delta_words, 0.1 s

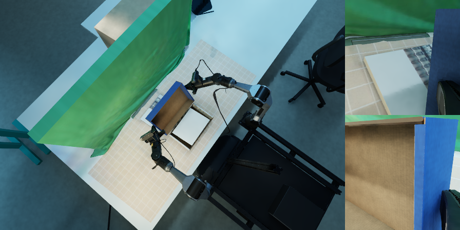R 90 1030 408, -86 51 -5, 15 36 92, 0. L -117 1042 139, -18 52 84, 83 -38 41, 0. Camera 1218, 0 98 21, 100 0 0

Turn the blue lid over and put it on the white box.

R left 4 down 11 away 5 tipaway 1 L up 4 away 6 cw 2 tipleft 2
